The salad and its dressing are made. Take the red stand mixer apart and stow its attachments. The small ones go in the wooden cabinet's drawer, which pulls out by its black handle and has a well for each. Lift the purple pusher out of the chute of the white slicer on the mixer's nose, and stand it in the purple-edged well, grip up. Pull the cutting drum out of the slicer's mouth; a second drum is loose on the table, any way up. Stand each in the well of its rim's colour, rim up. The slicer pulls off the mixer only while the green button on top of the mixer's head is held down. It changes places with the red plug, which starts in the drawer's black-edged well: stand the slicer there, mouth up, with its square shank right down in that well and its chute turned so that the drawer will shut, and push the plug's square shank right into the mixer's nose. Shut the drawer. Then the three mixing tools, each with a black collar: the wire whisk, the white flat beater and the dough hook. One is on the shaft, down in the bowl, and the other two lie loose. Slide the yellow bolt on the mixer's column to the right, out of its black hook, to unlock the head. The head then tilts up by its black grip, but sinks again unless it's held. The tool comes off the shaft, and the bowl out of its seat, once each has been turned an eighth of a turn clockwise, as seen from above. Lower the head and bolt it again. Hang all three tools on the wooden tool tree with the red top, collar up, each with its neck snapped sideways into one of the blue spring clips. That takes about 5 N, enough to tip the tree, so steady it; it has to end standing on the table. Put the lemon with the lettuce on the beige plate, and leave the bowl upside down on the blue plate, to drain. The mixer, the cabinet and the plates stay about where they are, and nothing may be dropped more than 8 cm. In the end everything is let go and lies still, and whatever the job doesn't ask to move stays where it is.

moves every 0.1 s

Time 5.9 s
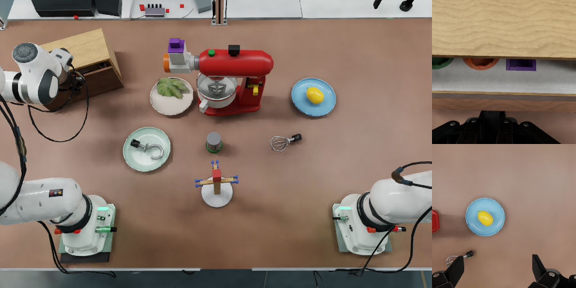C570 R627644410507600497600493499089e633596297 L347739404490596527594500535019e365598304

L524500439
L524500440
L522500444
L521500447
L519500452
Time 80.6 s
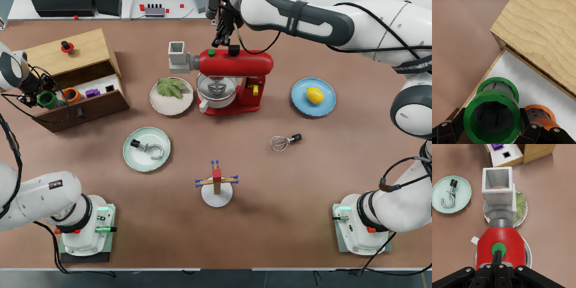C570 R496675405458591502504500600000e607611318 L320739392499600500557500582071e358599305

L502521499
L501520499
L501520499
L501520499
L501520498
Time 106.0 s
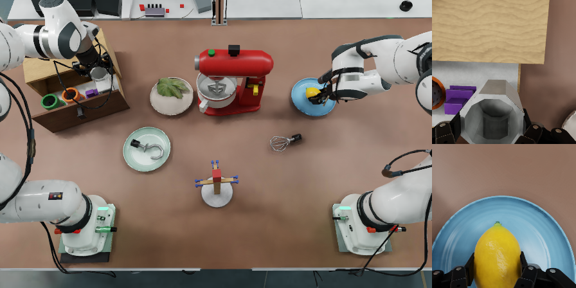C570 R609757405470587538578500563057e626608321 L376729415499600498593501536073e371601313

R502500500
R502500500
hold
hold
hold
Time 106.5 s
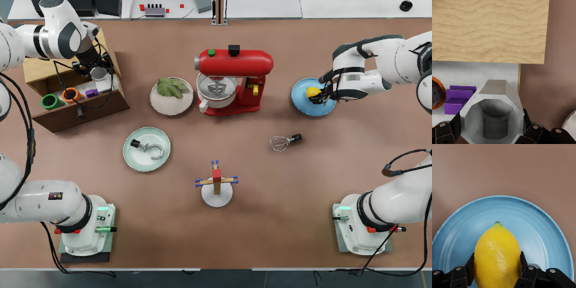C570 R610757406470587538578500563057e626608321 L376729415499600498593501536073e371601313

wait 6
L500502499
L500505498
L499508498
L499510498
L499509499
L500510499
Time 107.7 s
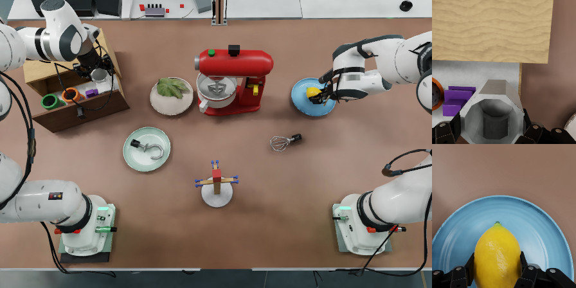C570 R610757406470587538578500563056e627608321 L376731415499600498593501536073e370602314

L500510499
L500509499
L500510499
L500510498
L500509498
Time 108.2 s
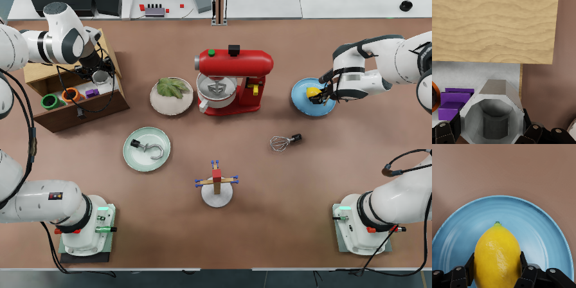C570 R610757406469587538578500563057e627608321 L376734415499600498593501535073e370603315

L500509498
L500510498
L500509498
L500510498
L500511498
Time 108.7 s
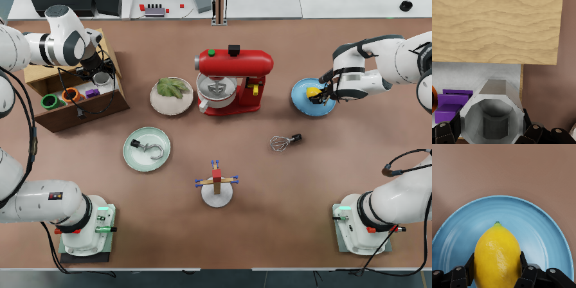C570 R610757406469587538578500563057e627608321 L376737415499600499594501535073e370603316

L500512498
L500515497
L500518497
L500520497
L500500500
L500500500500500500490
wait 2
R500483499 L500500500500500500514
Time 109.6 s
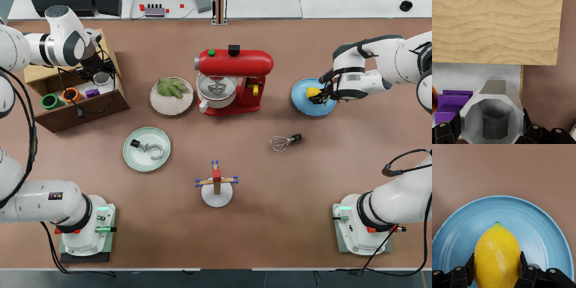C570 R610757406469587538577500563057e627608320 L375737415499600499594501535073e370603316

R500466499 L500500500500500500514
R498452497499500500490 L500500500500500500514
R496438495500500500490 L500500500500500500509
R489438487500497499490
R482444479499494499490
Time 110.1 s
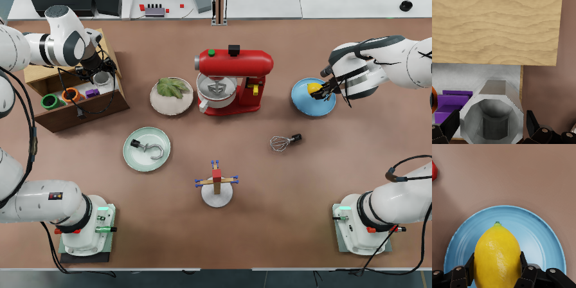C570 R607746404468589532573502568056e627603312 L376737415499600499594501535087e370603316

R467455466498491499490 L500484499
R455463458497490498490 L500468499
R444469453498491498490 L498455494
R438472452499493498490 L497447488
R434474453501494499490 L493454471499500500469
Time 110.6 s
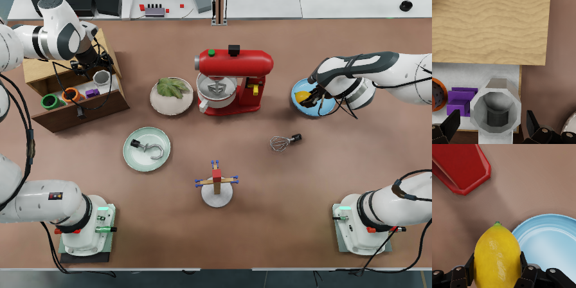C570 R588739388466592520562506579057e626597297 L375727415499600500593501535086e370600310

R434474456502495499490 L488464455499500499469
R435475460503496499490 L482478434499501499469
R434475465503497499490 L477487417499501498485
R432475469504498499490 L476491409
R430475472505498500490 L476491408
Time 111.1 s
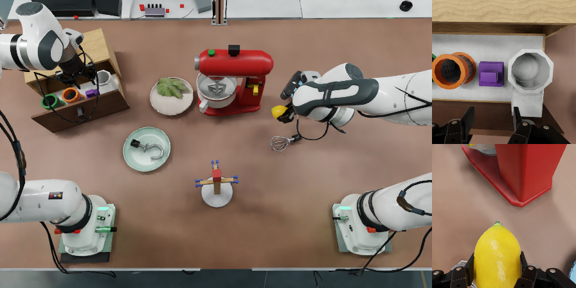C570 R561736369466593513553508584057e622596289 L366720395497600498594504535055e370595292

R427475475505499500490 L481492419502501497500
R424475479505499501490 L485493429503501497500
R419473485505500502490 L490502446503501497500
R414473490505500503490 L493511459503500497500
R410475496505500504490 L496523475502500497500
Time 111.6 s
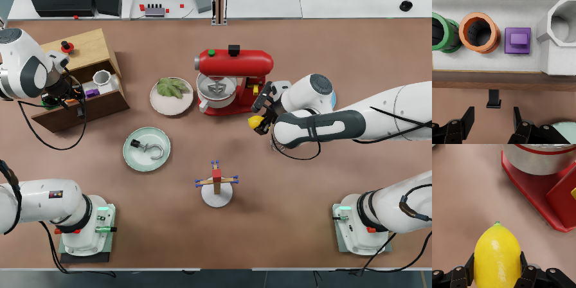C570 R539731357469594512549505587057e619596286 L360719375497600499594503534055e371593271

R405479500504500505490 L498532486
R401481506503500506490 L499534494
R398482510503501506490 L499535498
R397482517502501506490 L498526500
R397483521502501506490 L498517501
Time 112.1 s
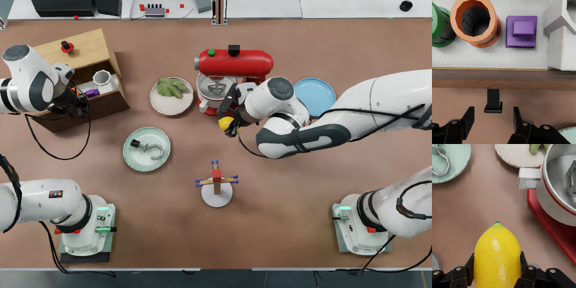C570 R507726354468593515545501589057e610600296 L360730371498600500594502534055e370593275

R397482529502501505490 L497509501
R398482535503502505490 L497504501
R400485543504502505490 L497502501
R402487549505503505490 L497502501
R406493556506503505490 L498502501
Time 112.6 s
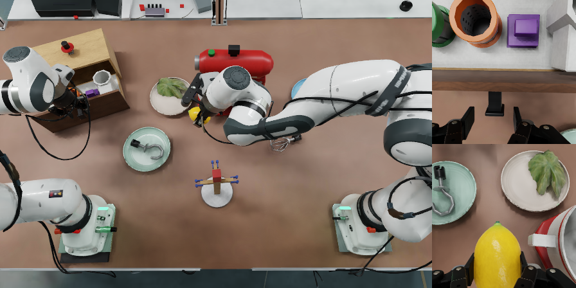C570 R481723363467593518544498590057e596610306 L360731371498600500594502534055e370593276

R408497561506504505490 L500502501
R414508564507504506490 L502502501
R419516566508505506490 L503501501
R429529561509506506490 L503501501
R436538555509506506490 L502500501
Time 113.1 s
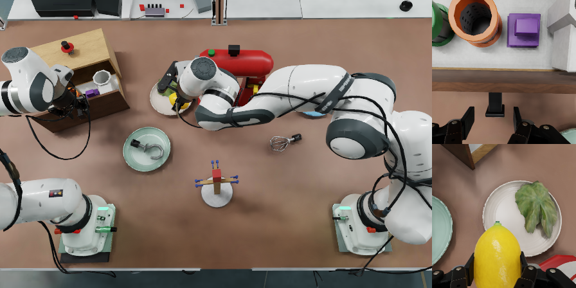C570 R458732386468591527547491588057e578633316 L359732371500600500594500534055e370593277

R445542542508505506490
R452541533508505506490
R458535525506504506490
R463528520505503506490
R466519516504502506490
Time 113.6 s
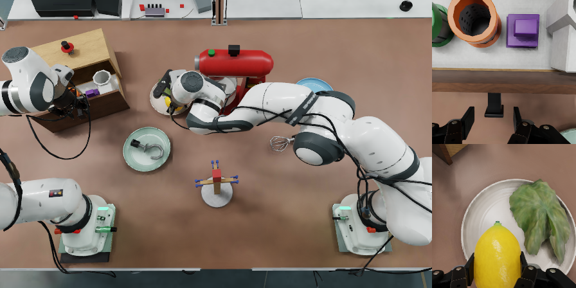C570 R450753394469590532550487586057e569657320 L360732371500600500594500534055e370593277

R470513514504502506490
R474504511504502506490
R476497508504501506490
R480496505503501505490
R482498504503501505490
